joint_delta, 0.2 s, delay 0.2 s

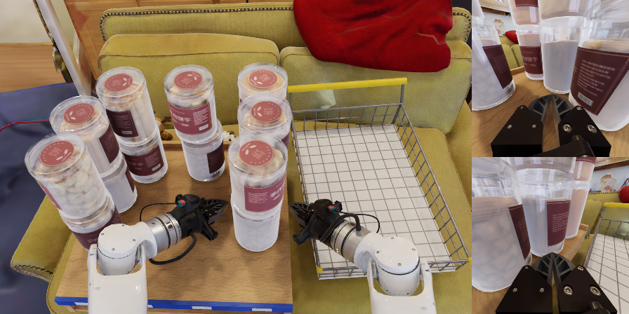R joints -91 -82 97 -97 -8 21 51, 537 -101 145, 72 61 -34, 65 -76 1, 0. L joints 82 -88 -102 -87 17 15 -64, 550 76 146, 61 -71 -34, -76 -65 -1, 0. Camera 4 -1 966, 65 4 -76, 1 -100 -4

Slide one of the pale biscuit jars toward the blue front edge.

R493489488489493505490500 L514487510483507506509500
